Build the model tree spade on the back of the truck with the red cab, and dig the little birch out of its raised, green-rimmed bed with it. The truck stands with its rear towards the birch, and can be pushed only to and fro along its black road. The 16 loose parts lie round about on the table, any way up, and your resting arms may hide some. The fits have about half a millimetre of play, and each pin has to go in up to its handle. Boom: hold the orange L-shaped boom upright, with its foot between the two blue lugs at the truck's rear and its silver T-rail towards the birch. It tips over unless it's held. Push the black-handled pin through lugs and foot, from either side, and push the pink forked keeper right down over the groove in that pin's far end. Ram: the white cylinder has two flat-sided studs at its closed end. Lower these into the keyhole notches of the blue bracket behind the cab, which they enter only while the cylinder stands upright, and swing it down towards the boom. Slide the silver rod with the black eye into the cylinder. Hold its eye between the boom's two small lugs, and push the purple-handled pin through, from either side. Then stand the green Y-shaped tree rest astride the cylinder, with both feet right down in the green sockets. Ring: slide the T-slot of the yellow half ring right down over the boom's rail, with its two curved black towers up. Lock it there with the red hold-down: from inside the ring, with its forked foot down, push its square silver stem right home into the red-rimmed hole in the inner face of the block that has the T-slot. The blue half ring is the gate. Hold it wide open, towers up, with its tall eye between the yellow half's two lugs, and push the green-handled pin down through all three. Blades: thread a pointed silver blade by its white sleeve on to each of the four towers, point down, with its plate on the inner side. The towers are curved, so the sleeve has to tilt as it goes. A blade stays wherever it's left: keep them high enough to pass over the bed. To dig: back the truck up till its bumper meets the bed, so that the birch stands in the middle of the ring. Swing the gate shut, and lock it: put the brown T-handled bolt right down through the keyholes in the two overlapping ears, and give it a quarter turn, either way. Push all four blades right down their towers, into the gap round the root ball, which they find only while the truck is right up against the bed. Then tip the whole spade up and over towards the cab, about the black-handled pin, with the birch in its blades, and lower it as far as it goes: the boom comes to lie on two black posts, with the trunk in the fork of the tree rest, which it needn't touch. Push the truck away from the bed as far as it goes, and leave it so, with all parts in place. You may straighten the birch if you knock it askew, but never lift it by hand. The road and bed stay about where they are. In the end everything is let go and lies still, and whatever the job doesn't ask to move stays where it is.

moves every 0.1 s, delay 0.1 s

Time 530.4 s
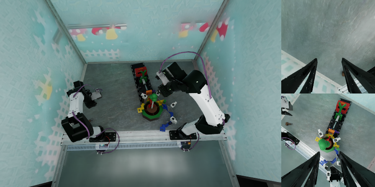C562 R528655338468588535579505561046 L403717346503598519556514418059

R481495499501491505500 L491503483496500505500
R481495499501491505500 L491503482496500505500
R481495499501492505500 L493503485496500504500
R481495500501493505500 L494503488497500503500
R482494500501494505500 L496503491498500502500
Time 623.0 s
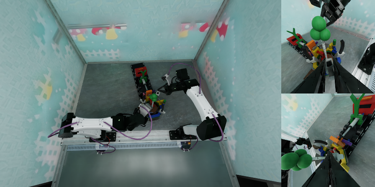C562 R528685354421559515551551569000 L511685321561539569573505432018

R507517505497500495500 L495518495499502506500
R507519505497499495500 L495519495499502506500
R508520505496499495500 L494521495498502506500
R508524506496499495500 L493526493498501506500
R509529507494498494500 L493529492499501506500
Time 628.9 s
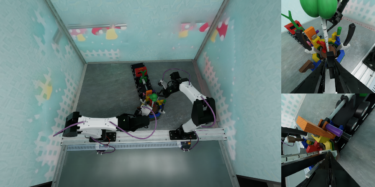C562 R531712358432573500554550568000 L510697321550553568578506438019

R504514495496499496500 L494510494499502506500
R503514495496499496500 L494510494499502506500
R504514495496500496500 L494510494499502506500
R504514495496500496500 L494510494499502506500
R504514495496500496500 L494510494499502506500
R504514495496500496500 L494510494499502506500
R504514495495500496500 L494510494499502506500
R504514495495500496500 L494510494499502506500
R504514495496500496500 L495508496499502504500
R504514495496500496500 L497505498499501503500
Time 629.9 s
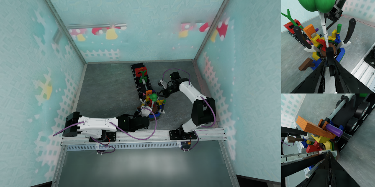C562 R531712358432573500554550568000 L509698320549555568578508437019

R503514495496500496500 L497504499
R504514495495500496500 L497503499
R504514495495500496500 L498503499
R504514495495500496500 L498503499
R504514495495500496500 L497503499
R504514495496500496500 L497503499
R504514495496500496500 L497503499
R504514495495500496500 L497503499
R504514495495500496500 L498503499
R504514495496500496500 L498503499
R504514495496500496500 L498503499
R504514495495500496500 L498503499
R504514495495500496500 L498503499
R500507497497500499500 L499504499500501499500
R497499498499500502500 L500504499501501496500
R500494500 L501506499503501494500
R502488502 L503505499504501493500
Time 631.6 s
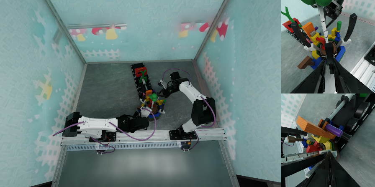C562 R531712358432573500553550568000 L508700319550555567577508436019

R507480506 L504507501504500493500
R510473509499500500500 L505506502505500493500
R511473514499505503500 L505507503505500493500
R511479514497509505500 L506507504506499493500
R509490512493515508500 L506507504506499494500
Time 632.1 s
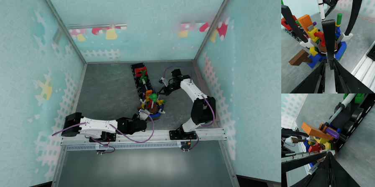C562 R533708361432573500555550567000 L506708318552553567576508435019

R507493514490519511500 L507507504505499494500
R505497516488523514514 L508506504505500494500
R503498516488524516508 L508507503504500495500
R502498517488524518511 L506510503504500497500
R502496518489524519500 L504514503
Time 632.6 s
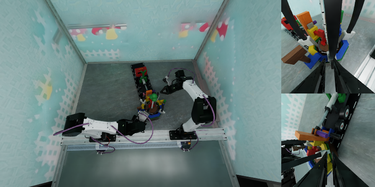C562 R537710364429570506564560549011 L506711318553549569576508436019

R503493517489524521511 L504512502
R503492516490524521507 L504510501
R504490514490523522511 L503510502
R504487514491522522507 L503510502500502503500
R504484513491520523512 L503511502500502503500
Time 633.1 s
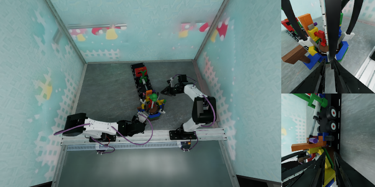C562 R540717366422560517562577513023 L506711318554545571577507437019

R505483512491519523508 L503510502500502503500
R505483508491518523513 L503510502
R506483506490518524508 L503510502
R506482503490516524510 L503511502
R506481502490515524505 L503511502
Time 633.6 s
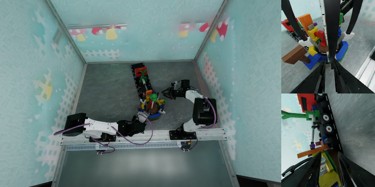C562 R542720366417550527548587487040 L506711318554545571577507437019

R504479504495510519500 L503510502
R503479502496508517500 L503510502
R503478502498506516500 L503510502
R503480500498505515500 L503510502
R503482498497505515500 L503511502
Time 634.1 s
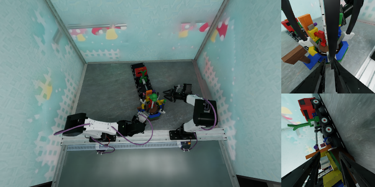C562 R544720365414538535526590466044 L506711318554545571577508436019

R503481498497504514500 L503510502
R502481499499503512500 L503510502
R502480500501502510500 L503511502
R502481500502501509500 L502511502
R502482500503500508500 L503510502
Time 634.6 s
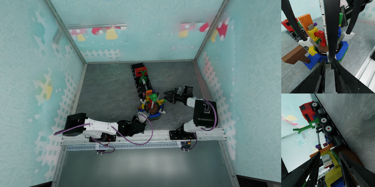C562 R544720363413532538514589457044 L506711318554545571577508436019

R502483501503500506500 L503511502
R501483502504499505500 L503510502
R501484502504499504500 L503511502
R501484502505498504500 L502511502
R500485501505498504500 L502511502
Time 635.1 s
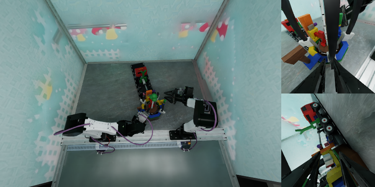C562 R545719363413531539511589455044 L506711318554545571577508436019

R501485501505498504500 L502510502
R501485502505498504500 L503511502
R501486501504498504500 L502511502
R501486501504499503500 L502511502
R501486502504499503500 L502511502
